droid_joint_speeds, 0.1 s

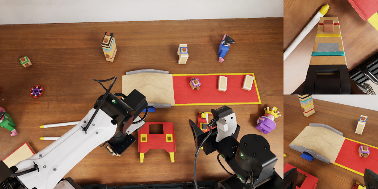R joints 23 19 25 -31 0 0, 212 -157 215, 83 35 -44, 39 -92 0, 76. L joints -42 87 62 -75 1 6, 159 107 119, -16 9 -98, -73 -69 6, 31. Camera 66 30 793, 36 -1 -93, -3 -100 0

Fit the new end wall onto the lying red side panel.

[0.17, 0.21, -0.06, 0.34, -0.14, -0.28, 0.19, 0.31, -0.10, 0.13, 0.03, 0.34, -0.82, 1.00]
